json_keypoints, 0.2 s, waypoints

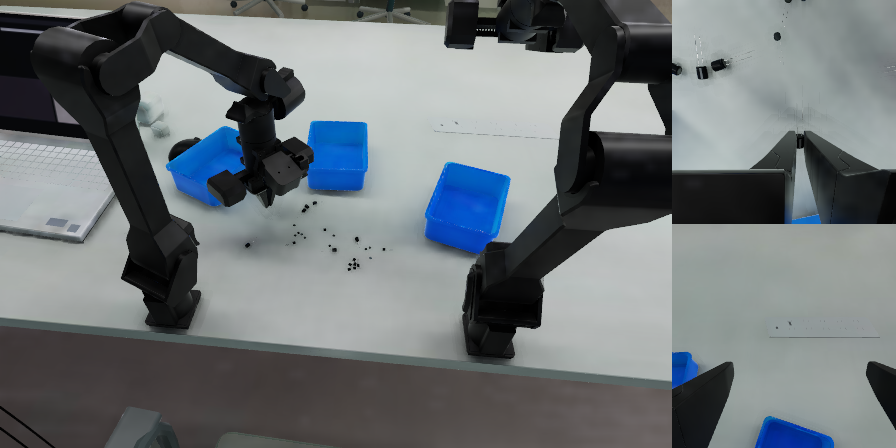R 351 -232 281, 76 -2 -65, -1 -100 1, 86. L 229 136 28, 0 0 -100, -75 66 0, 4. Camera -341 -42 557, 70 6 -71, 10 -100 1
{"right": {"points": [259.8, -230.5, 359.4, 351.4, -179.5, 280.6, 350.5, -285.2, 282.0]}, "left": {"points": [228.6, 135.6, 148.3, 219.9, 143.7, 28.3, 237.7, 127.8, 28.3]}}

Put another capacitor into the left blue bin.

{"right": {"points": [259.7, -230.6, 359.1, 351.3, -179.4, 280.4, 350.5, -285.2, 281.9]}, "left": {"points": [228.7, 136.0, 160.5, 221.7, 142.4, 40.4, 236.6, 129.1, 40.5]}}
